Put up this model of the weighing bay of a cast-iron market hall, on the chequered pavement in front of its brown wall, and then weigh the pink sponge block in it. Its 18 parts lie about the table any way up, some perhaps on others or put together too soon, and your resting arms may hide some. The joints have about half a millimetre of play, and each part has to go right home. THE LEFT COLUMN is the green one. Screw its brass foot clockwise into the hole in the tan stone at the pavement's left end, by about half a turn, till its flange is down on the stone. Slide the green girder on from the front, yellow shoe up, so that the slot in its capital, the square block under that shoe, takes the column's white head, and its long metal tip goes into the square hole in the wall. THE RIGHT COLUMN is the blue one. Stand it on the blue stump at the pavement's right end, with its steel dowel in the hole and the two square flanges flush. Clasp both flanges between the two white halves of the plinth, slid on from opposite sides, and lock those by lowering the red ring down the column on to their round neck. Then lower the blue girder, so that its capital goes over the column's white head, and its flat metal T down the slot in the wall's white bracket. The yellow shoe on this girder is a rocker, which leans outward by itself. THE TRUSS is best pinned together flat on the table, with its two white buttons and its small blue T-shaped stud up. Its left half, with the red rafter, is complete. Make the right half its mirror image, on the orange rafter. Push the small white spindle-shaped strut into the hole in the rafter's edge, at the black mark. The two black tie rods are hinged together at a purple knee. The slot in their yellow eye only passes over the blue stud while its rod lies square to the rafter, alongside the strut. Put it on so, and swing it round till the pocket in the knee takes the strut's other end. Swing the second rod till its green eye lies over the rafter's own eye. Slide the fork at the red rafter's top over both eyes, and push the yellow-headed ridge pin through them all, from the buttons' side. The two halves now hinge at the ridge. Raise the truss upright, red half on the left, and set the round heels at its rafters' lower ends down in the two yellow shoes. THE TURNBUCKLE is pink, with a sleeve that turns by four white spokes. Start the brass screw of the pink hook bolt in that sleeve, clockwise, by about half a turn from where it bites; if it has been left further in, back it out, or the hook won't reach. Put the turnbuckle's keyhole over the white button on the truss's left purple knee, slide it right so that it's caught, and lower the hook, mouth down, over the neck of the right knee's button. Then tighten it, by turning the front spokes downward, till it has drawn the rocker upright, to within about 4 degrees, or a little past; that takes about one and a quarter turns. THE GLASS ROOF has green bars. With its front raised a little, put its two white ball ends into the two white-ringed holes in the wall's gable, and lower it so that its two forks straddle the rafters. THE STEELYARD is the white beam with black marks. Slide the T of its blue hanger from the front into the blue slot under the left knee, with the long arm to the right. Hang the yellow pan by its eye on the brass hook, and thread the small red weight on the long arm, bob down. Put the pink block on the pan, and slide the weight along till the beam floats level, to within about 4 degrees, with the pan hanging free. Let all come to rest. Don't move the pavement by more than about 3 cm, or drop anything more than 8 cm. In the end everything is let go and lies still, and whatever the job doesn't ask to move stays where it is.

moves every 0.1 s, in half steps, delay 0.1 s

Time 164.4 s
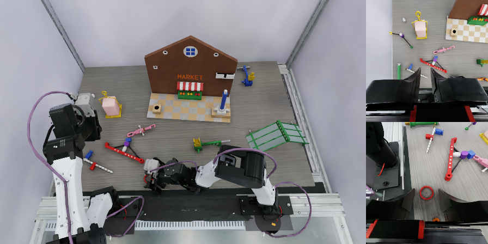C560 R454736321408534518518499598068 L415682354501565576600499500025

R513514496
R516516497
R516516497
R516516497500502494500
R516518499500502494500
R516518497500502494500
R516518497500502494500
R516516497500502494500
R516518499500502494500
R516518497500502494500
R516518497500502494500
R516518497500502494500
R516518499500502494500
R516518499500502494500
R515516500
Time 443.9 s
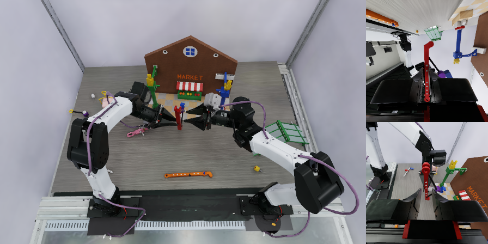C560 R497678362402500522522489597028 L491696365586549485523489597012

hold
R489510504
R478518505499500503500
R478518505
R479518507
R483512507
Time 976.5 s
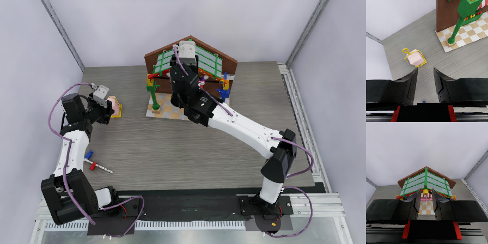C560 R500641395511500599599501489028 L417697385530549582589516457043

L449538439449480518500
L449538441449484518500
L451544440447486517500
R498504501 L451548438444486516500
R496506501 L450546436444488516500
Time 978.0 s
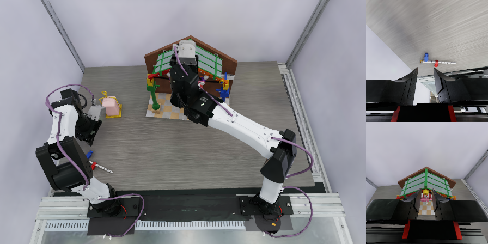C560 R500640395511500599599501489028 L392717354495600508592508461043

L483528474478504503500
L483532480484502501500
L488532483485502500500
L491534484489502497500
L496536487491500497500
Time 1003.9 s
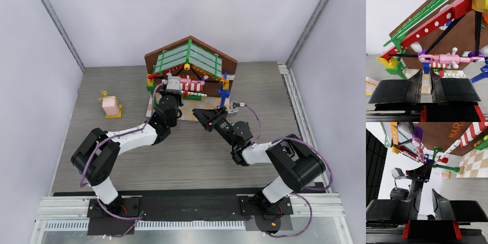C560 R506686372437485576500598519028 L487684403508502600600499492015

hold
hold
L500496500
L501496502
L501496502
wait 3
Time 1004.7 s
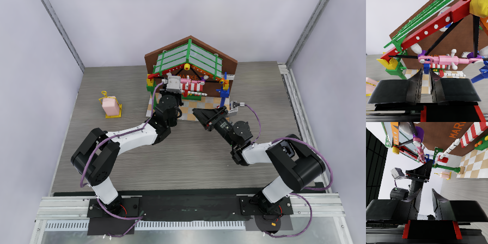C560 R506686373437485576500598519028 L487683403508501600600499492015

hold
L500504500
L500504500
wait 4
L499500503
L499500504
L499500504
hold
hold
hold
L499498503
L499498504
L499498504
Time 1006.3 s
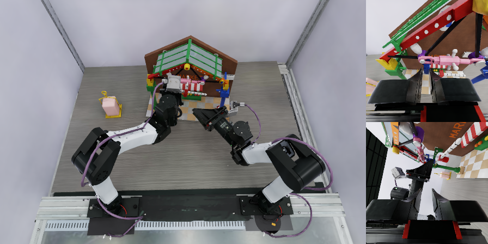C560 R506686373437485576500598519028 L487683404508502600600499492015

hold
hold
hold
hold
L499500503
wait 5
L501500502
L499500504
L500500506
hold
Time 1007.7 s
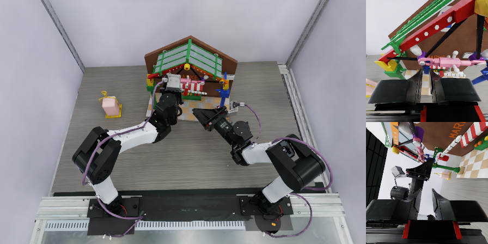C560 R506686373437485576500598519028 L487683405508502600600499492015

hold
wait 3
L501500502
L499500504
L499500504
hold
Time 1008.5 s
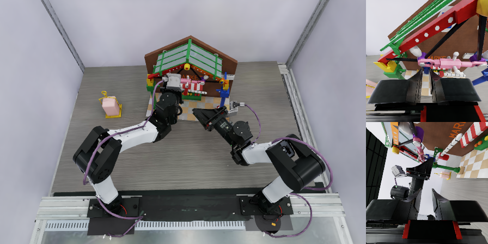C560 R506686373437485576500598519028 L487683406508502600600499492015

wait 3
L501500502
L499500504
L499500504
L499500504
hold
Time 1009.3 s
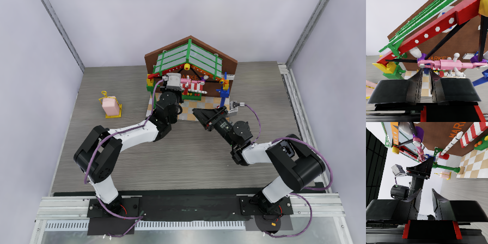C560 R506686373437485576500598519028 L487683407508502600600499492015

hold
hold
hold
L501500502
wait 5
L499500504504500499490
L500498506506500498490
L500498506
L499498504
L499500504
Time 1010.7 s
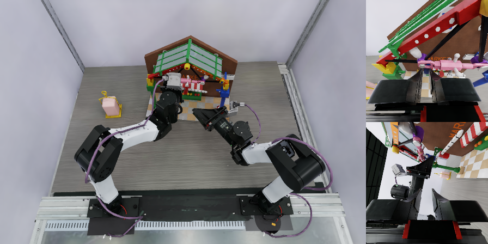C560 R506686373437485576500598519028 L487683407508501600600499492015

L499498504
L499498504
L499498504
hold
L499498504
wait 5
L501500502502500499514
L500500500500500500512
L500500500500500500511
L501498497
L504500494
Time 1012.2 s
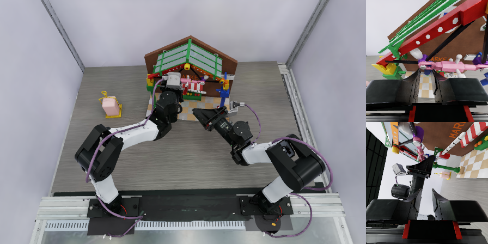C560 R506686373437485576500598519028 L487683408507501600600499493027

L504500494
L504500494
L504500494
L504502494
L504502492
L504502492
L504502494
L504502494
L504502494
L504502494
L504502494
L504502492
L503502482
L501502470
L501502458
L498500448
L497490432
L491486421
L476492411
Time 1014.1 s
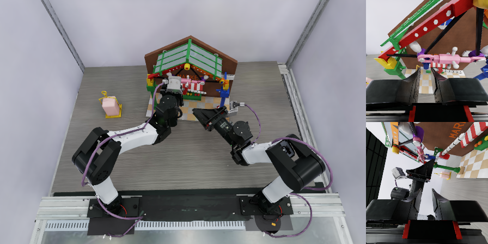C560 R506686373437485576500598519028 L487684402508502600600500492027

L460496408
L461496431
L444502457503494497500
L433512480503494497500
L413530486500494500500
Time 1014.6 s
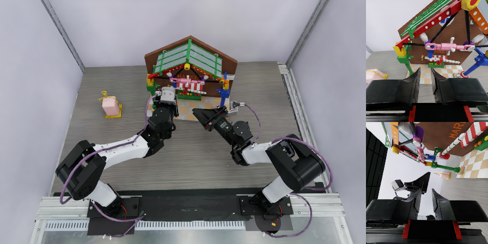C560 R506686373437485576500598519028 L481683390508501600600499492027

L422522492
L426512492504498499500
L432512492505502496500
L422520492
L436518491504504499500
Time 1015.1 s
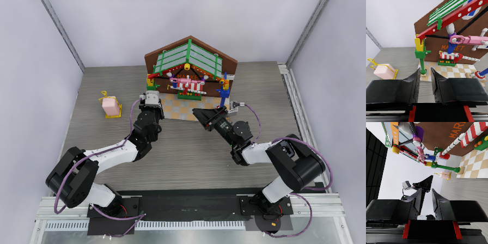C560 R506686373437485576500598519028 L464689391501503600600500499027

L440514490506504498500
L442514489506506498500
L425522490504504501500
L440516490504504501500
L444512491506506500500
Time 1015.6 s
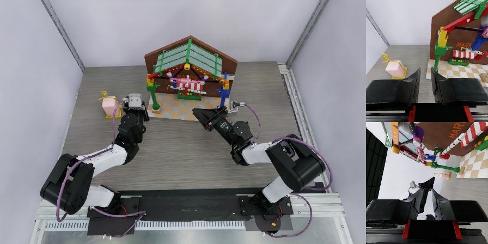C560 R506686373437485576500598519028 L448693391497503600600500503027

L446514490506508500500
L428518492507506502500
L443514491507506502500
L449510491507508502500
L451514491507510502500
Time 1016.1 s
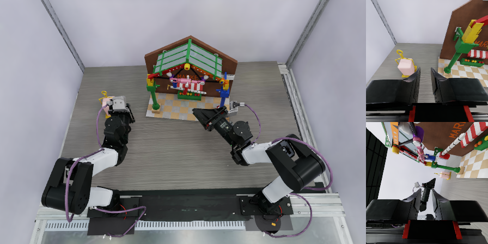C560 R506686373437485576500598519028 L433697392494502600600499506027

L434522492505508503500
L449526491503508503500
L453526492501510504500
L454524494504510505500
L441524494504508505500
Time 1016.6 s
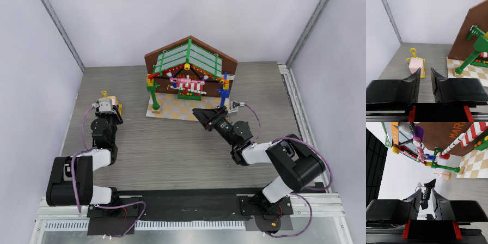C560 R506686373437485576500598519028 L418700392492501600600499508027

L453524492502506506500
L477516505504510505500
L493506517506512504500
L495504525506510504500
L495492525506506504500
